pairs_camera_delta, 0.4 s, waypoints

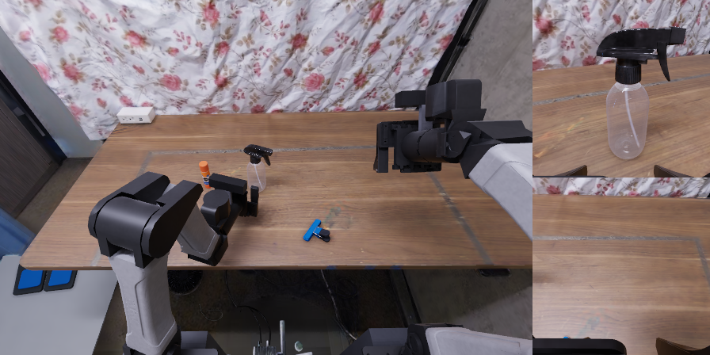R 289 -24 569, 1 -9 100, 100 -3 -1, 72. L -63 52 768, 31 -59 75, 95 21 -22, 73. Camera 637, -2 -69 -73

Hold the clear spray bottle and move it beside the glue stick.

R: position x=+0 y=+0 z=+0 rotation rx=-0.1 ry=+0.0 rz=+0.0 | L: position x=+10 y=-11 z=-3 rotation rx=+1.3 ry=+1.2 rz=+0.5 grip=+1
